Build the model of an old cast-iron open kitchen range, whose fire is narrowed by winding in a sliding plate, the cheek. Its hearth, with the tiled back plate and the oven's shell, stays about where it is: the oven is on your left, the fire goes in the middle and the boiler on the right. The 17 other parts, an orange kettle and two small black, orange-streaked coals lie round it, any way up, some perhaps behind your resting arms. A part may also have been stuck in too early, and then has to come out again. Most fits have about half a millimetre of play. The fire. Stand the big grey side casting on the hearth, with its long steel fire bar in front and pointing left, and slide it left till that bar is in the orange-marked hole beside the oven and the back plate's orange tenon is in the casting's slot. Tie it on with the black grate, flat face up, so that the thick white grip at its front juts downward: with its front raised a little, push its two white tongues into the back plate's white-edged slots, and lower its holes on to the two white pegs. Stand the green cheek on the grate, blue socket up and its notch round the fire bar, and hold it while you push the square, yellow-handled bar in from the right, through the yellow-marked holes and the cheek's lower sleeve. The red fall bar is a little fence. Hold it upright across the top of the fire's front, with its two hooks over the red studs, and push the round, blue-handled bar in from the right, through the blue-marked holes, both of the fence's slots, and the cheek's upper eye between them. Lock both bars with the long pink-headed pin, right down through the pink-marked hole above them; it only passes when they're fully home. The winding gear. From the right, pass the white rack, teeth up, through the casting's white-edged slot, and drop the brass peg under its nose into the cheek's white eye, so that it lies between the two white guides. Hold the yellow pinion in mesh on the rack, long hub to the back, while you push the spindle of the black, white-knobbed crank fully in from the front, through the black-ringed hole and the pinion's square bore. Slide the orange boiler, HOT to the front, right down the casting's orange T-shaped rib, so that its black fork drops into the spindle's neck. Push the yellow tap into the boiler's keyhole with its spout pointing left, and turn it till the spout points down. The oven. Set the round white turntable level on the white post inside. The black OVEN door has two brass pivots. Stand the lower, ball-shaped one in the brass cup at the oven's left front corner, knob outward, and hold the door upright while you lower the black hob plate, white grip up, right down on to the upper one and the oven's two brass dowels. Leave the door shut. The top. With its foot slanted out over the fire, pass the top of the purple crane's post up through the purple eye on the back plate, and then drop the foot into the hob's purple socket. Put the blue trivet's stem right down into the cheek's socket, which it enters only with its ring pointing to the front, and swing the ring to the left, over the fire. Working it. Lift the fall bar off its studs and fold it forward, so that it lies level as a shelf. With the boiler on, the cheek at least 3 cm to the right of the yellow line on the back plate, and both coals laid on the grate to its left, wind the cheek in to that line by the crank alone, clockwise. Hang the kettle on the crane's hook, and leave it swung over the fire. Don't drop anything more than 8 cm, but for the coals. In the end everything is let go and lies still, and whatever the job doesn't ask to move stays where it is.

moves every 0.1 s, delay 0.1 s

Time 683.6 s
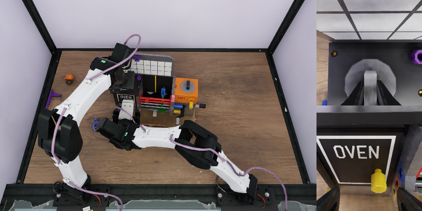C559 R471723376506536593600500494061 L467702394508589546599496491013

R525471451494498500500 L504494492500504500490
R545469462488495501500 L504494493500504500536
R559472474483493501500 L504494493500504500536
R566478478477490501500 L504484494502503500530
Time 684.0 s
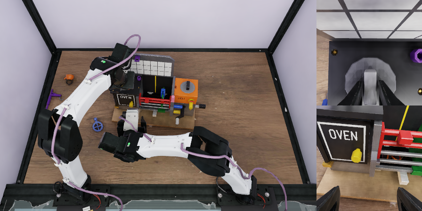C559 R480716361505541591600494497061 L467702393508589545599496490032

R565482479474488501500 L505475497504503499500
R564487477471486500500 L498454485504502500500
R563491473470483498500 L492434473503500501500
R562494470469481497500 L467444480497500503500
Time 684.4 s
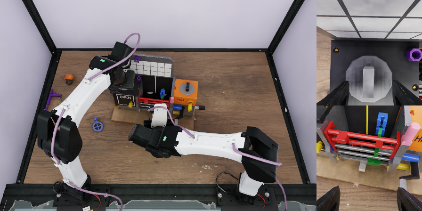C559 R504707355498559580600496505061 L467698393508589546599496490047

R563495467468480496500 L442462489490500506500
R562494468472478497500 L422485496484500508500
R561494468476476499500 L412500499479500509500
R551492477489473503500 L421513496477504508495
